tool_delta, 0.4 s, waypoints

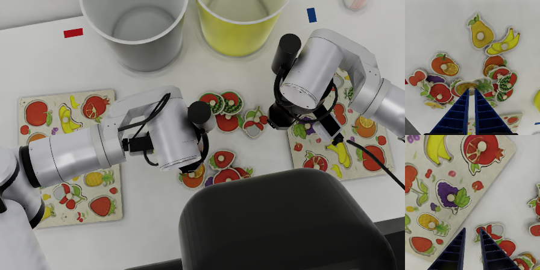R 176 1061 266, 3 99 -9, -70 -4 -71, 25. L -17 1029 204, 7 99 10, -9 -9 99, 11. Camera 1112, 0 98 21, 100 0 0

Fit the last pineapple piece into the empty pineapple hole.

R480515497500496487501 L585483497507502551489
